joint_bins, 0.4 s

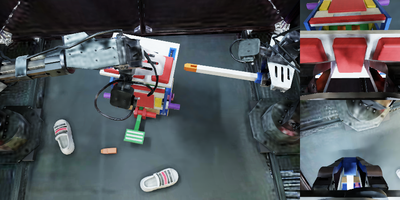R joints -37 -44 37 2 91 -22, 80 -346 232, 3 7 -100, -97 24 -1, 23. L joints 3 17 -26 26 92 109, 118 8 288, 46 -10 -88, 25 97 2, 47. Camera -231 -17 837, 39 0 -92, -3 -100 -1

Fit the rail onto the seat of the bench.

128 128 128 128 128 128 0 128 125 134 132 123 122 13
